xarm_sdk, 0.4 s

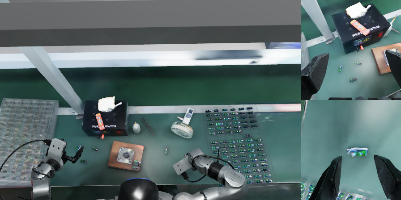R 189 -208 26, -1 0 -100, 89 46 -1, 46. L 235 281 237, 75 -30 -58, -38 -93 -1, 82. Camera 37 -34 1119, 40 1 -92, -1 -100 -1
right.set_servo_cartesian([188.8, -208.3, 25.7, -179.3, -0.3, 117.7])
right.set_gripper_position(474)
left.set_servo_cartesian([235.1, 281.1, 236.6, -178.8, -54.2, -23.2])
left.set_gripper_position(850)

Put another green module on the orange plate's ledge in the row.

right.set_servo_cartesian([188.0, -207.4, 14.4, -179.3, -0.4, 116.7])
right.set_gripper_position(478)
left.set_servo_cartesian([235.1, 281.1, 236.7, -178.8, -54.2, -23.2])
